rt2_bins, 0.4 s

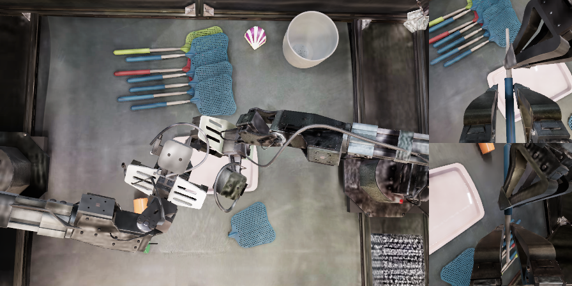R 65 13 167, -6 68 -73, 26 71 65, 7. L 34 38 161, 57 -23 -79, -35 -94 1, 20. Camera 0 -9 854, 10 -4 -99, 1 -100 4

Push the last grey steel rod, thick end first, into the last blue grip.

0 128 128 127 128 128 128 255 129 128 129 128 128 128 177
